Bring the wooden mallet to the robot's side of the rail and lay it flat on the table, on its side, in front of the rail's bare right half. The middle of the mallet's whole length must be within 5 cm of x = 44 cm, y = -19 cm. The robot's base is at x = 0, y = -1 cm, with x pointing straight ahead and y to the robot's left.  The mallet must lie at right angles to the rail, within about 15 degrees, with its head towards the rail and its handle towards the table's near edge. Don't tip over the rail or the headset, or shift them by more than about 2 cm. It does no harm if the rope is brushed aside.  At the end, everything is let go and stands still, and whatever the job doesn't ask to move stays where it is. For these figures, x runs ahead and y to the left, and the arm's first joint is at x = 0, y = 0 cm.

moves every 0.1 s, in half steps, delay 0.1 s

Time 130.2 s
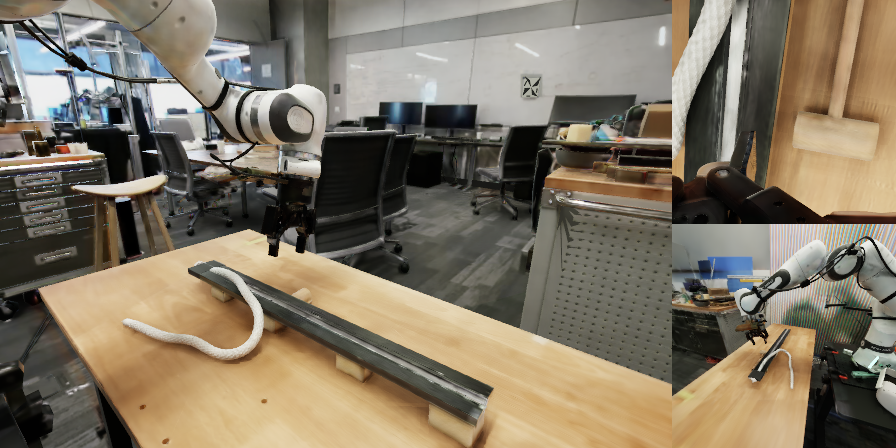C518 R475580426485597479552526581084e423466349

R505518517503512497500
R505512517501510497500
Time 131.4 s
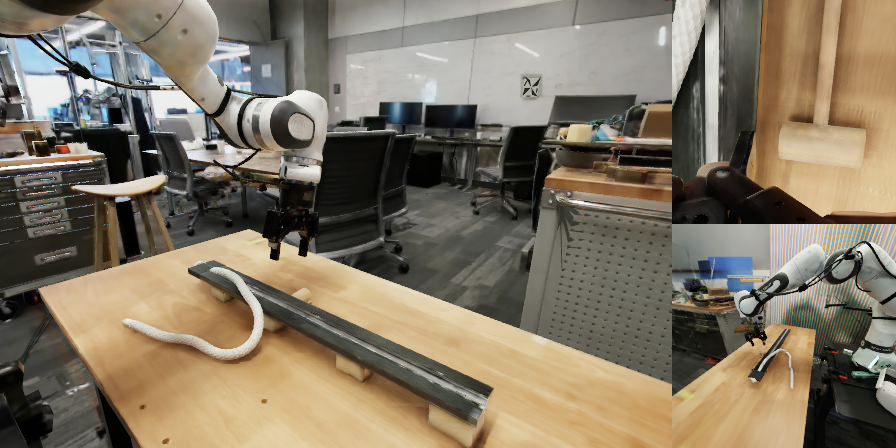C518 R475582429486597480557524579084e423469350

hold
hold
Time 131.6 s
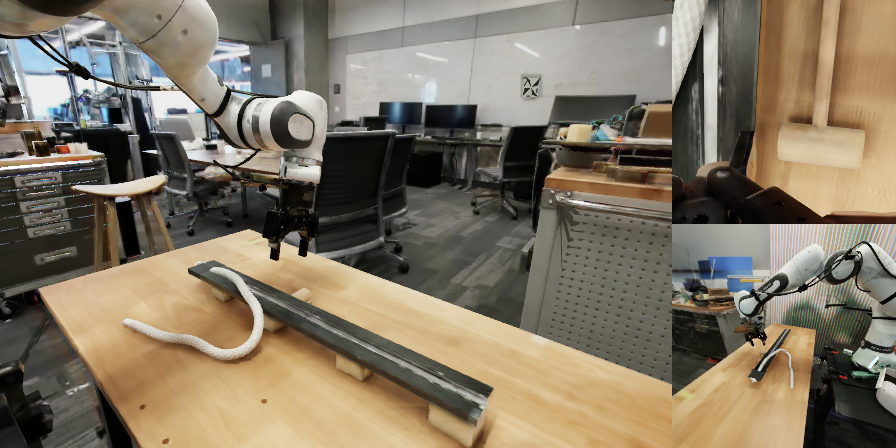C518 R475582429486597480557524579084e423469351

R498508496500500500460
R498518494500502500460
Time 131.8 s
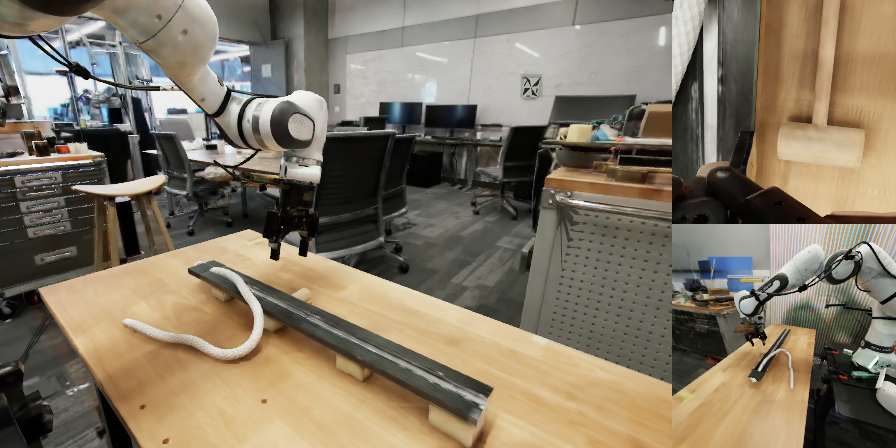C518 R475582429486597480557524578083e423469351

R495538493500504500460
R494554492500504500460
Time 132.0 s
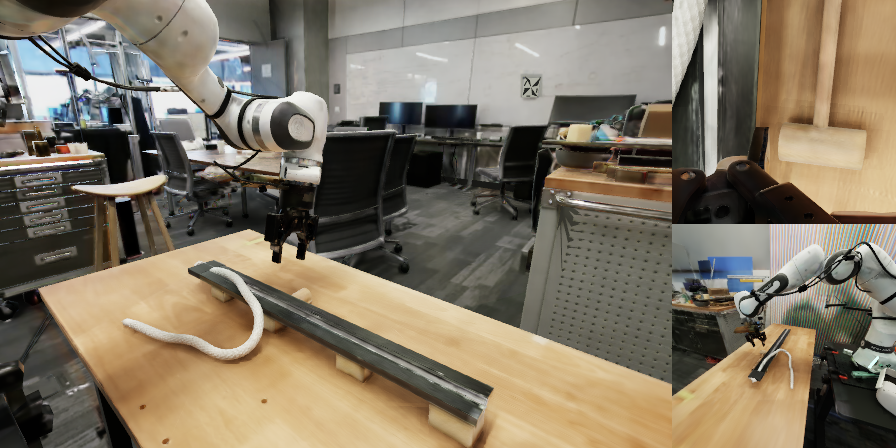C518 R475583428485597480557525578066e423470351

R494566492502506499467
R494570492502506499477
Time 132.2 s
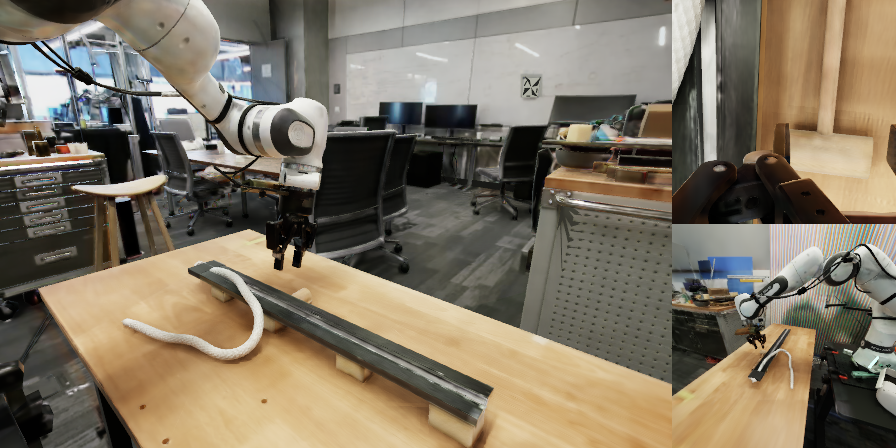C518 R475587428485597479558526577046e423471351

R497552493503504497487
R496544491
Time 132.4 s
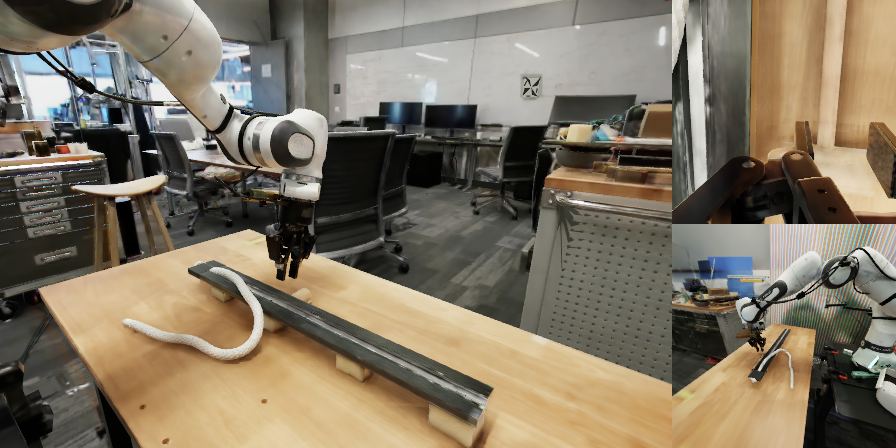C518 R474592427484597479559526576030e423474352

R494536492
R492532491
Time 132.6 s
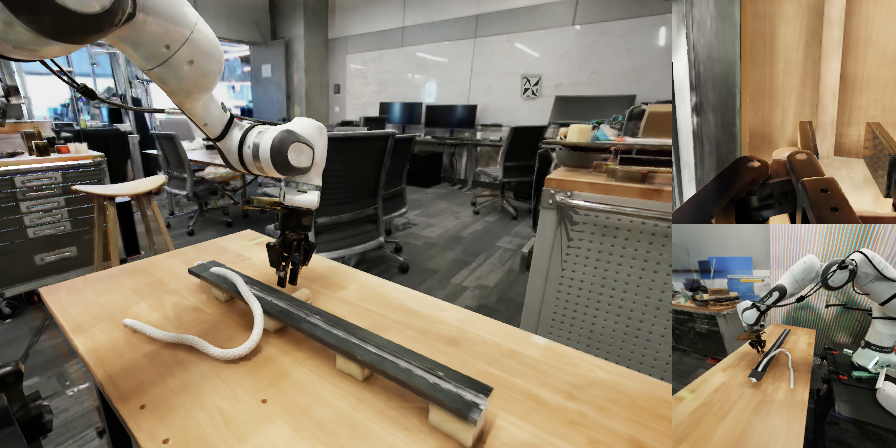C518 R474596427485597480560525576028e424475352

R492526492
R492524492
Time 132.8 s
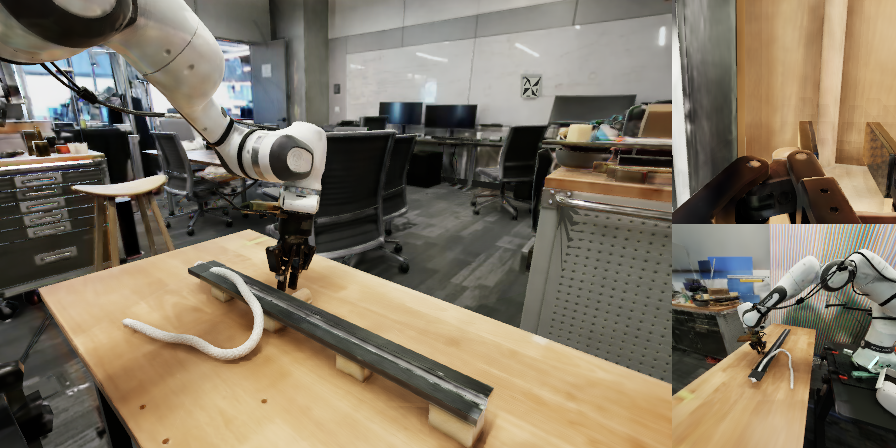C518 R474597427485597480560525576028e424476352

R492522492
R494520492
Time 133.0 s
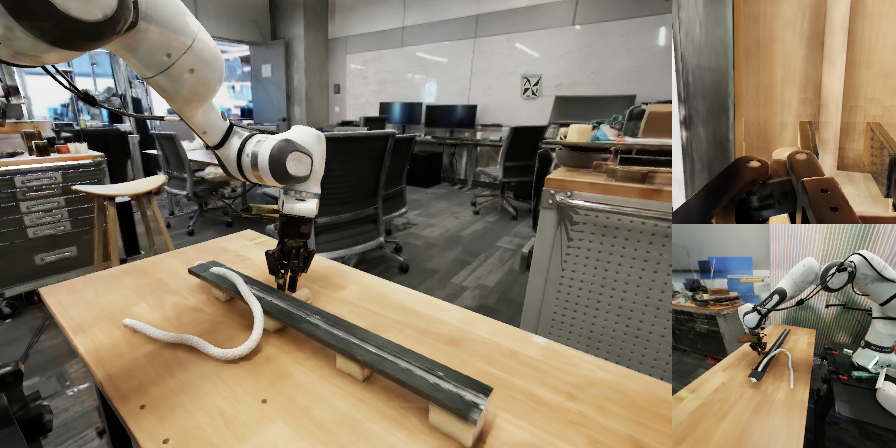C518 R474599426485597480560525576028e424477353

R494520492
R494520492
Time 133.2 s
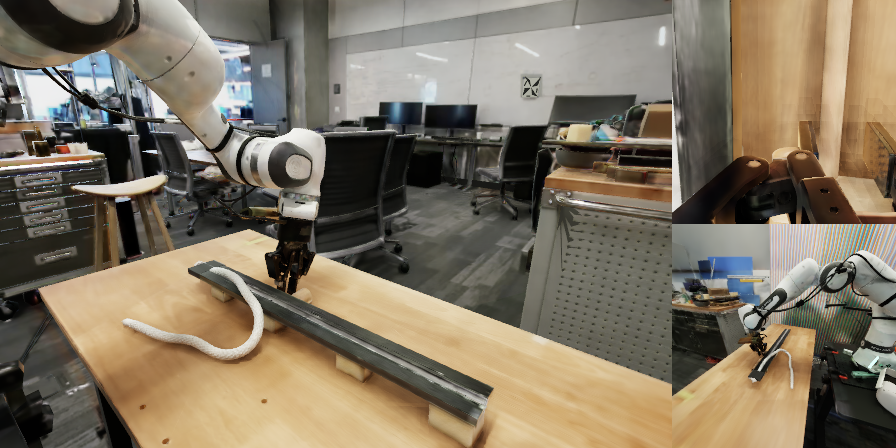C518 R474600426485597480560525576028e424477353

R492518492
R493514494
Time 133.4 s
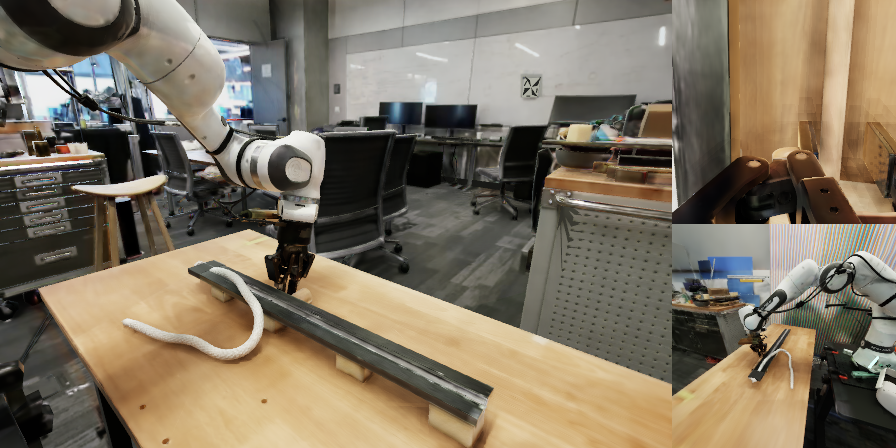C518 R473602426485597480560525576028e424478353

R495508493
R496504495
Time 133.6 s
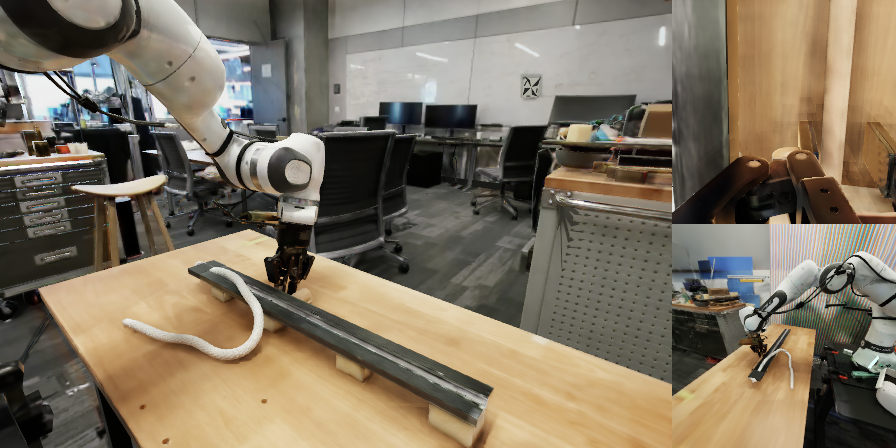C518 R473603426485597480560525576028e424478353

R496504495
R496504495502500499472
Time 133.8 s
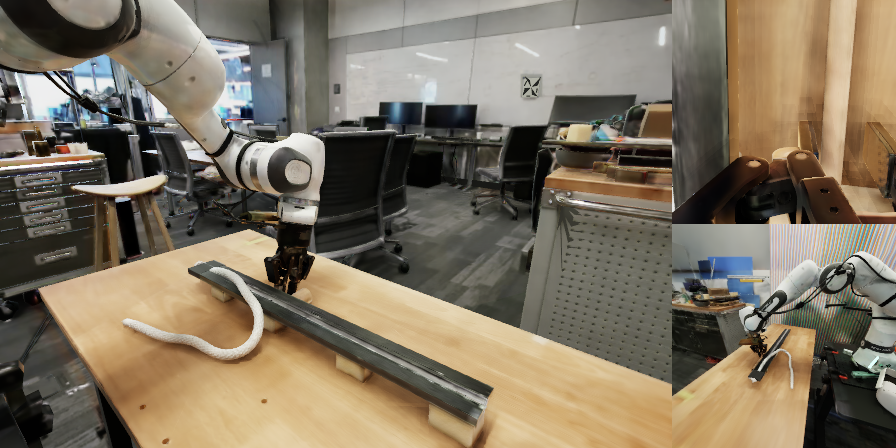C518 R473603426485597480560525576028e424478353

R496504495502500499472
R496504495502500499475
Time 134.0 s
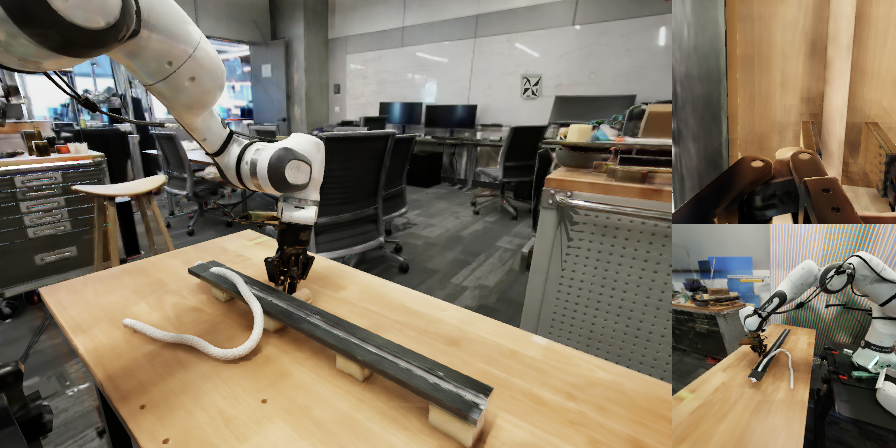C518 R473603426485597480560525576020e424478353

R493502494500500500485
R492502492500500500489
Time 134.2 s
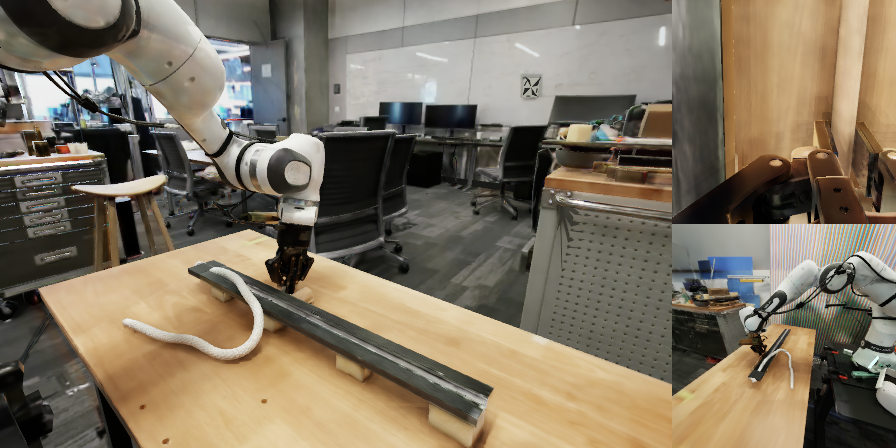C518 R473603426485597481560524576012e424478353

R492502492500500500489
R492502492500500500489
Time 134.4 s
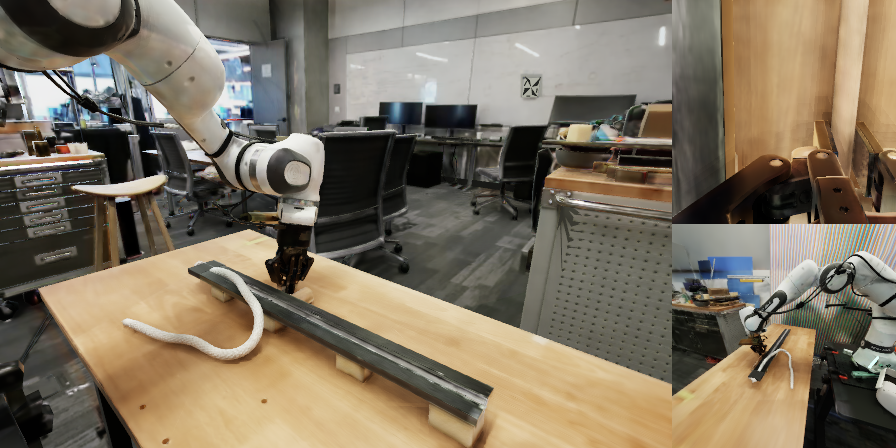C518 R473603426486597481560524576012e424478353

R494502492
R494502492
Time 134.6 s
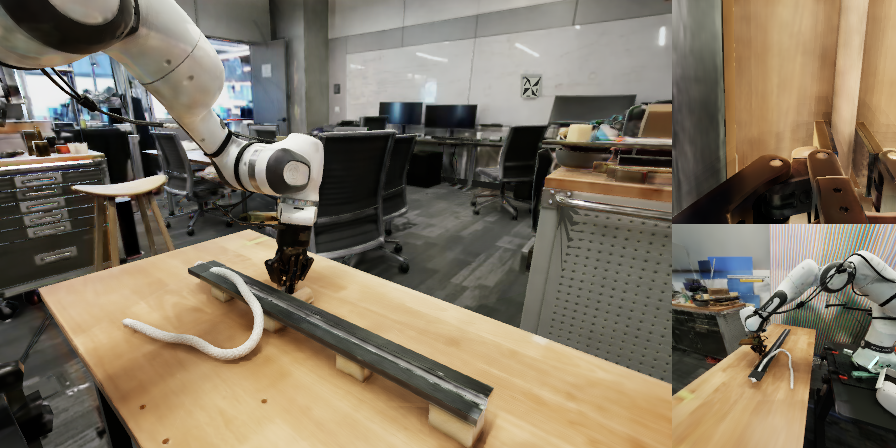C518 R473603426486597481560523576012e424477353

R494502492
R495502493
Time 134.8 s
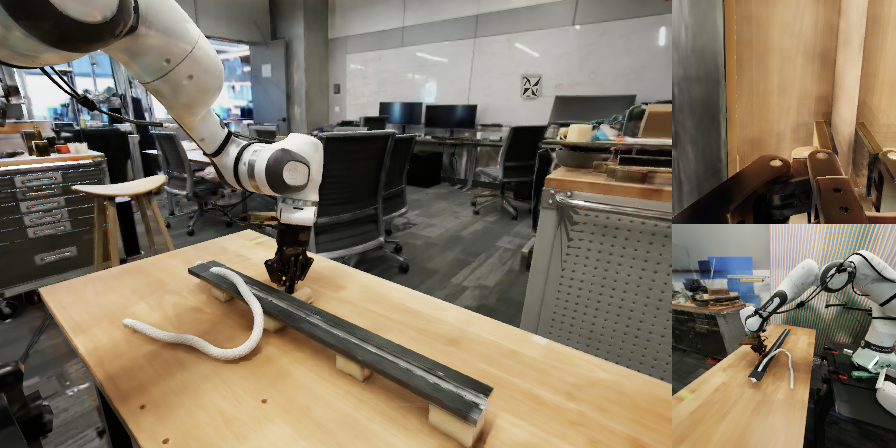C518 R473603426486597482560523576012e424477353

R495502493
R496502495
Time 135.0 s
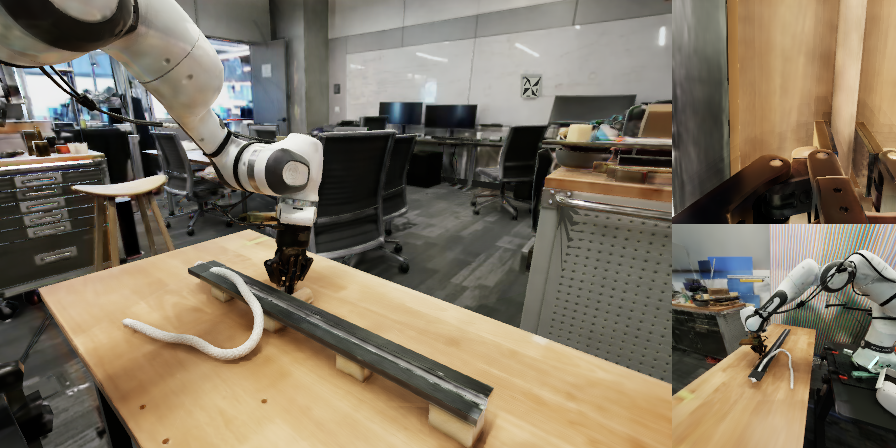C518 R473603426486597481560523576012e424477353

R496502495
R497502497
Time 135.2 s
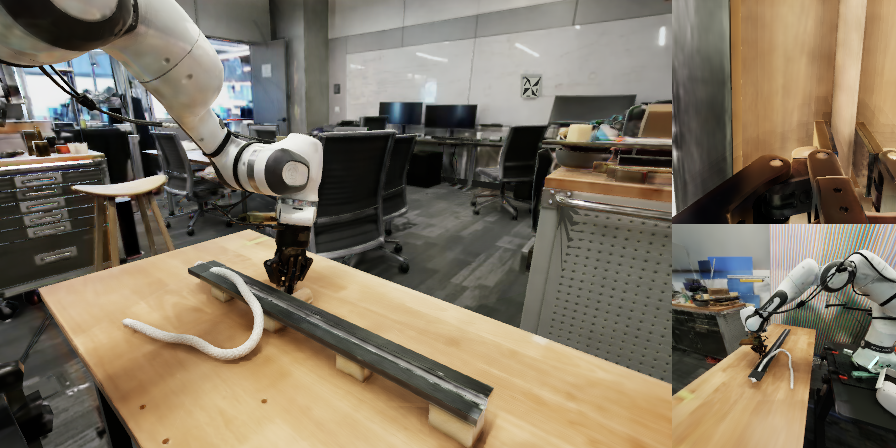C518 R473603425486597481560523576012e424476353

hold
hold
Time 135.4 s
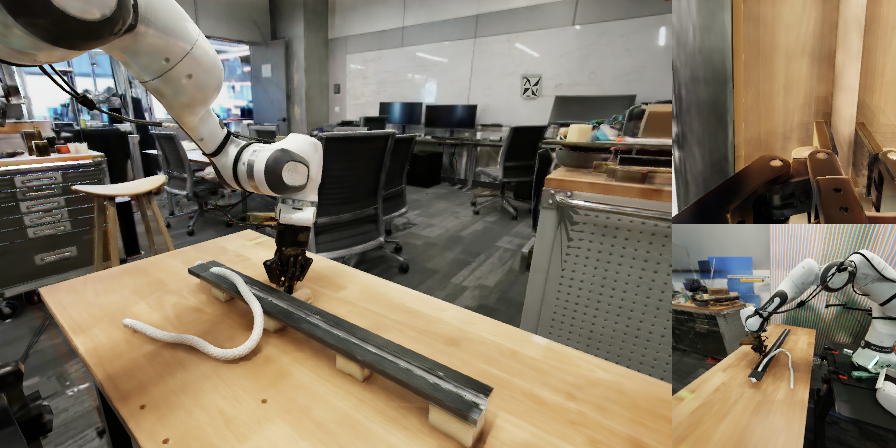C518 R473603425486597481560524576012e424476353

hold
R506498500
R513496499
R527482502
R543466504
R545432503
R539396510
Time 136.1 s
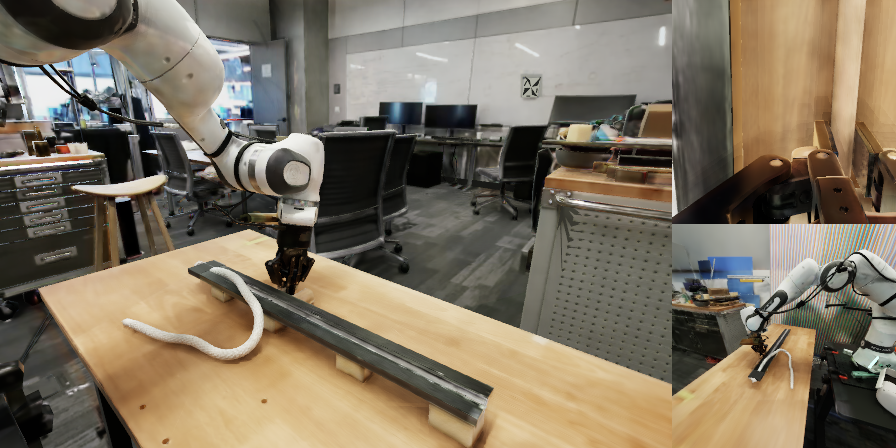C518 R475603424486597481561524576011e424476353

R530368505500484504490
R523352497500468504490
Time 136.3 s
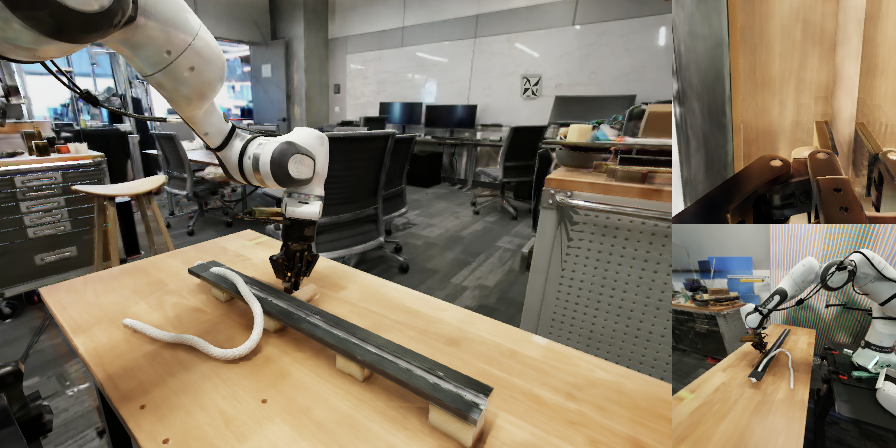C518 R477600424486597481562524575011e424475352

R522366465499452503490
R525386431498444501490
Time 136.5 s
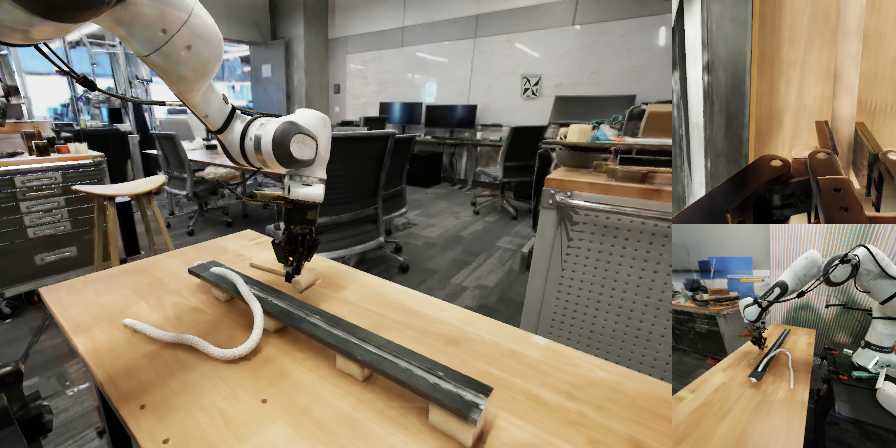C518 R478589424487597480556524579011e423470350

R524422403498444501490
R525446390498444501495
